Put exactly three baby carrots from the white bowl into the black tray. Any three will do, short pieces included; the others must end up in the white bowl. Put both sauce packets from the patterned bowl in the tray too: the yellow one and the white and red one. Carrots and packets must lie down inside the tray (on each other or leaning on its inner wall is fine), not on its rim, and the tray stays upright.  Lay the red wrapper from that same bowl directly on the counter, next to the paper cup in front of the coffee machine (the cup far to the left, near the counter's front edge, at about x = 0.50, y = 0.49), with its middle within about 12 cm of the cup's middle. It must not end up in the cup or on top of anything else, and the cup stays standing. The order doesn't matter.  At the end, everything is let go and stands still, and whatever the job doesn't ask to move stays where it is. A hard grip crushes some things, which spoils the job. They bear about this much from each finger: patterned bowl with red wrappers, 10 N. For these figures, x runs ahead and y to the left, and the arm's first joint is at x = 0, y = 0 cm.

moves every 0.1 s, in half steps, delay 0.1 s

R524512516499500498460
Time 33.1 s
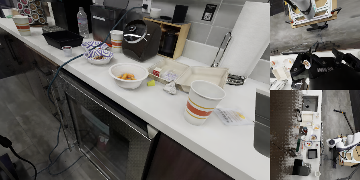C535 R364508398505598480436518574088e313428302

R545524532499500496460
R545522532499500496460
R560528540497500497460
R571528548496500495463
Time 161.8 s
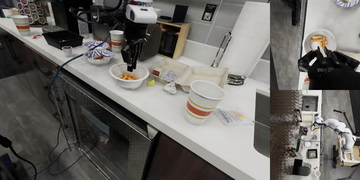C535 R502559370499600500546500589024e392452341

R496498499
R497498497
R497498497
R496498499
R496498499
R496498499
R496510501495500489500
R497520503490498480500
R499528502488496474500
R494522500489498478500
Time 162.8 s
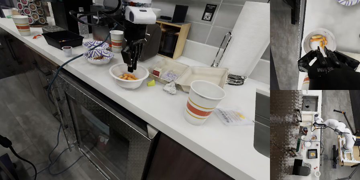C535 R502560371503600498545500589024e392452343

R493516498489500478500
R496510493489500478500
R498508492489500476500
R494510495491498478500
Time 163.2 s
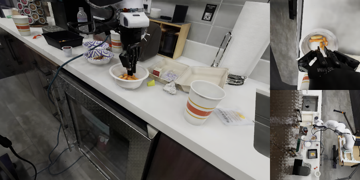C535 R502564372512599493544501590024e390451345

R493512498491498478500
R493508498492498481500
R493502498495500485500
R496496499497500490500
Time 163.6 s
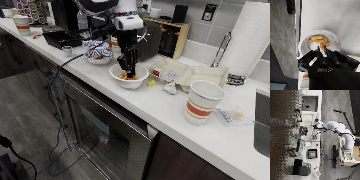C535 R502567371519598489543501590024e388450347

R496492499500500492500
R498490499500500492500
R498492499500500492500
R496494499
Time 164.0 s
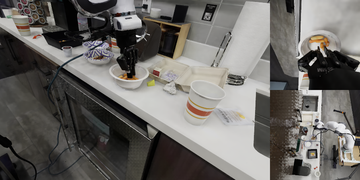C535 R502567371521597489543501590024e387450347

R494496500
R496498501
hold
hold
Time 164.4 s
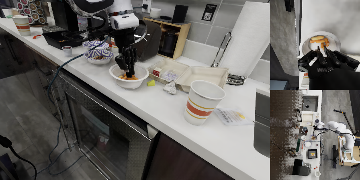C535 R501566371523597489543500590024e386448346

hold
R504502501
R504502501
R504502501
R504502501
R504502501
R504502501
R504510501
R505516503
R505520503
R505524503
R505524503
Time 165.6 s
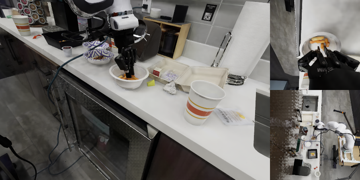C535 R501567371523597489543500590024e386448347

R505522503
R504518499
R503516497
R502516493
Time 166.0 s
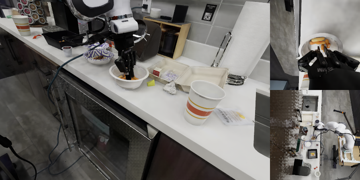C535 R501569371523597489543500590024e387449347

R500516492
R499518490
R498518488
R498520488
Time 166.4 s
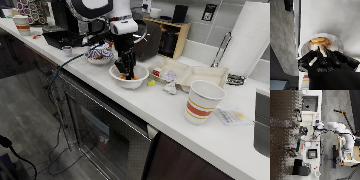C535 R501570371524596489543500590024e387449347

R496522487
R496522487
R496522487
R496522487
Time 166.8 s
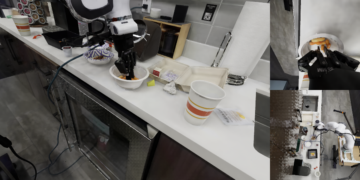C535 R501570371524596489543499590024e387449347

R494522487
R494520487
R495520489
R495520489
R495520489
R495520489
R495520489
R495520489
R493520490
R493520492
R493520492
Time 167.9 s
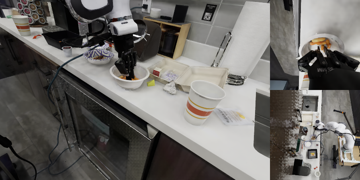C535 R502570370525596489543499590024e387450347

R494520493
R494520495
R500510500
R503500503
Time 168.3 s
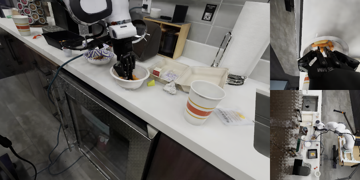C535 R500572369523597488543500590024e388450347

R503500503
R503500503
R503500503
R503500503
R503500503
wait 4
R501500504501500502476
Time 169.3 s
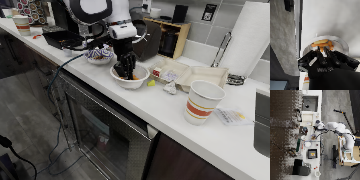C535 R501572369523597489543500590024e388450347

R501500504501500502476
R501500502501500502478
R498500501499500502486
R498500501499500502486
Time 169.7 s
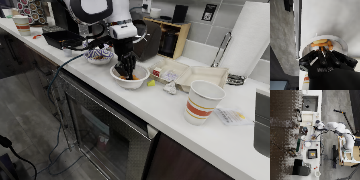C535 R501572369524597489543500590014e388450347

R498500499499500502486
hold
R496500499
R496500499
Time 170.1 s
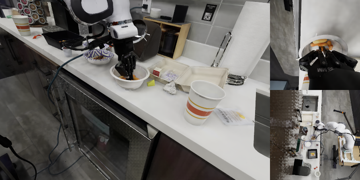C535 R501572369524597489543500590014e388450347

R496500499
R496466499
R496432499
R491390505
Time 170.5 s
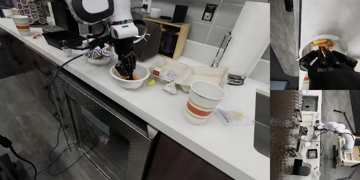C535 R501572369522597488543501590014e388450347

R484352509
R481374508
R480410502
R484452494
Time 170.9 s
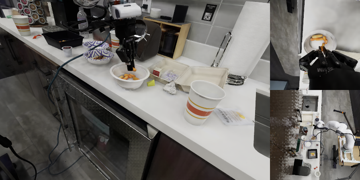C535 R501557371522597489543500590014e384446345

R486480489
R488490489
R489490491
R493486492
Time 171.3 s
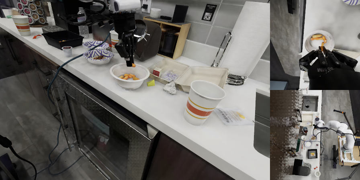C535 R500555371521597489544501590014e382444344

R494484493
R496486495
R499492496
hold
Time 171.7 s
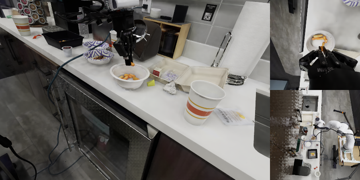C535 R499553370522597488543501590014e381443344

R504502501
R505504503
R505504503
R505502503
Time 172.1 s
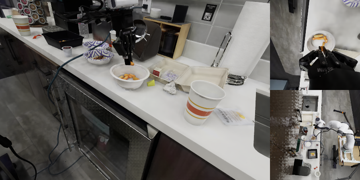C535 R499553370522597488543501590014e380442343

R505502503
R505502503
R504502501
R504502501
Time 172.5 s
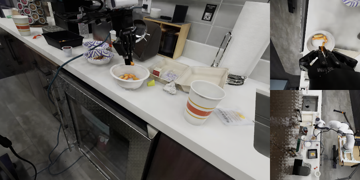C535 R499553370523597489543501590014e380442343

R504502501
R481502520500494500490
R458502540501490502490
R457502538501490504490
R440500545502488506490
R431494548502486506490
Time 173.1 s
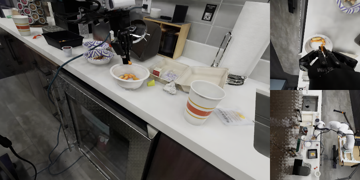C535 R496554375522597489540501592014e379442345

R417490552502482506490
R429488540502486506490
R425488543502484506490
R423488544502484506490
